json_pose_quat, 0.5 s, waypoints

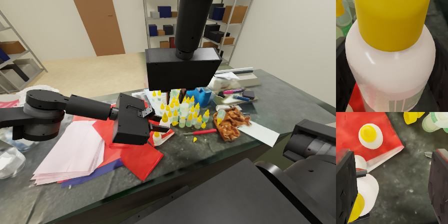R 400 -173 225, 28 -4 -96, -25 -97 -3, 35. L 380 -124 141, -15 -82 -55, -98 18 0, 36. Base. Head -25 45. Camera 142 -32 460, 64 -30 -71, -42 -91 0
{"right": {"position": [0.400, -0.173, 0.225], "rotation": [0.002, 0.982, -0.126, 0.143], "gripper": 0.035}, "left": {"position": [0.380, -0.124, 0.141], "rotation": [0.364, 0.563, -0.676, 0.304], "gripper": 0.036}, "base": [0.000, 0.000, 0.000], "head": [-0.435, 0.783]}

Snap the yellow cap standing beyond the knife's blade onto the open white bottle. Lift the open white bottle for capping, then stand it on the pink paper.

{"right": {"position": [0.462, -0.240, 0.197], "rotation": [-0.023, 0.935, -0.352, -0.014], "gripper": 0.040}, "left": {"position": [0.451, 0.031, 0.137], "rotation": [0.353, 0.592, -0.650, 0.320], "gripper": 0.033}}
